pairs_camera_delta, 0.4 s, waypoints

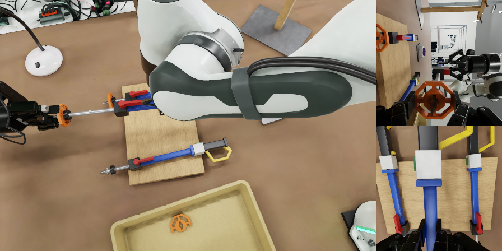R -73 -62 658, -11 38 92, 15 92 -36, 19. L -343 -31 655, 99 -11 4, 0 -36 -93, 59. Camera 778, 0 -36 -93

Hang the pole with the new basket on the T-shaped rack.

R: position x=+0 y=+0 z=+0 rotation rx=+0.0 ry=-0.2 rz=+0.0 grip=-19 | L: position x=+1 y=+0 z=-1 rotation rx=-22.3 ry=+2.2 rz=-0.9 grip=-40
